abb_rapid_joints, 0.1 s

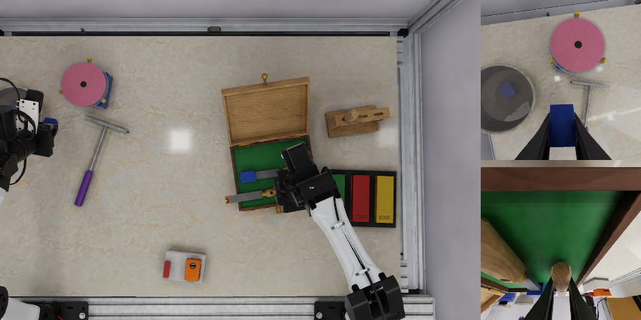R joints 24 112 85 -59 -18 105, 328 -200 75, -6 31 -95, -99 -16 1, 20. L joints -2 113 97 -47 8 6, 484 361 135, 44 -15 -89, -19 -98 8, 28. Camera 355 -94 1230, 5 -1 -100, 0 -100 1
T_ROB_R: MoveAbsJ [23.8,111.6,84.8,-58.8,-18.2,104.8], vmax, fine, tool0;
T_ROB_R: g_MoveTo 19.7;
T_ROB_L: MoveAbsJ [-1.8,113.2,96.8,-46.8,7.9,5.9], vmax, fine, tool0;
T_ROB_L: g_MoveTo 27.7;

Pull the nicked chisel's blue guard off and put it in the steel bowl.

T_ROB_R: MoveAbsJ [23.6,111.3,84.9,-58.9,-16.9,104.9], vmax, fine, tool0;
T_ROB_R: g_MoveTo 0.0;
T_ROB_L: MoveAbsJ [1.8,118.8,105.6,-54.8,3.6,2.9], vmax, fine, tool0;
T_ROB_L: g_MoveTo 0.0;
